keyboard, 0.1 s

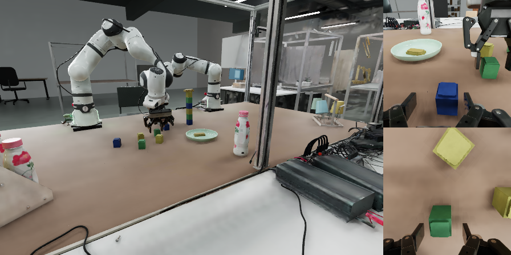R -208 354 1099, -9 97 21, -90 1 -44, 64. L -156 360 1225, 49 36 -80, -85 0 -52, 77. Camera 386, 0 29 96, 100 0 0

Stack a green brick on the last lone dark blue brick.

R> f1 x1 L> x1
